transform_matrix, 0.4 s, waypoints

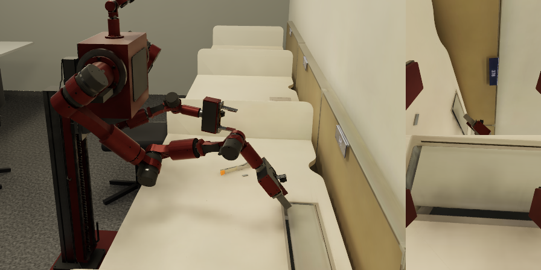R 650 -227 72, 61 4 -79, 7 -100 0, 89. L 442 301 185, 96 -26 -10, 7 -12 99, 92. Camera 516 -1778 871, -10 93 -34, 99 10 0
right matrix: 0.786 0.069 0.614 0.650 0.058 -0.998 0.039 -0.227 0.616 0.005 -0.788 0.072; gripper: 0.089
left matrix: 0.265 0.070 0.962 0.442 0.959 -0.124 -0.256 0.301 0.101 0.990 -0.100 0.185; gripper: 0.092

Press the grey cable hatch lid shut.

right matrix: 0.787 0.070 0.613 0.626 0.056 -0.998 0.041 -0.227 0.615 0.002 -0.789 0.087; gripper: 0.092
